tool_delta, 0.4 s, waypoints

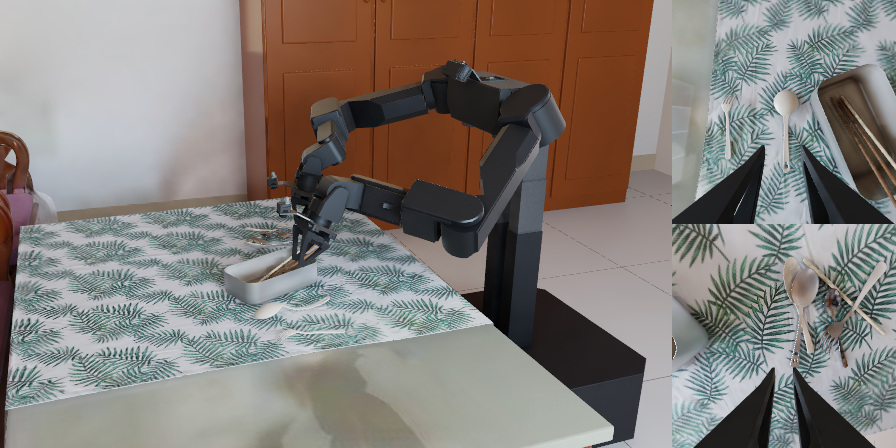R -102 692 1935, -25 97 2, -7 -4 100, 20. L -81 655 1567, -45 87 -22, -37 4 93, 40. Camera 782, 0 34 94, 100 0 0

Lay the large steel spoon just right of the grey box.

R493521514500504511501 L500500500500500500501
